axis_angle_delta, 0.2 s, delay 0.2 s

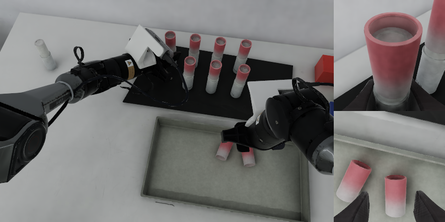R 373 -136 70, 21 6 -98, 23 -97 -1, 38. L 591 63 39, 68 -63 -36, -67 -74 3, 23. Camera 91 -12 681, 47 8 -88, 17 -99 0

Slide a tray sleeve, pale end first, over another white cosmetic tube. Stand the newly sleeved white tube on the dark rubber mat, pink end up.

right position: -0.5 -0.5 -0.1; rotation: -0.55 0.84 0.00 1.8; gripper: 3.8
left position: 0.3 0.4 0.1; rotation: 0.85 0.01 0.53 1.9; gripper: 1.1
